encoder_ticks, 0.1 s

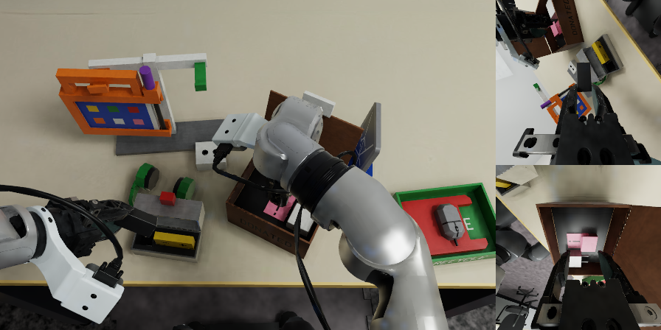R joints -90 -18 77 45 14 70 77, 341 -70 92, -1 1 -100, 88 -47 -1, 49. L joints -22 72 -2 -19 1 -21 -73, 270 151 163, 43 -51 -74, -51 55 -67, 24. Camera 78 -9 677, 46 -1 -89, -1 -100 0
1023,1848,2928,2566,2206,2847,2929,49,1795,2868,2030,1834,2056,1814,1217,24

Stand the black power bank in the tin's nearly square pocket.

1014,1850,2932,2578,2206,2846,2930,48,1764,2888,1965,1764,2276,1709,1267,0
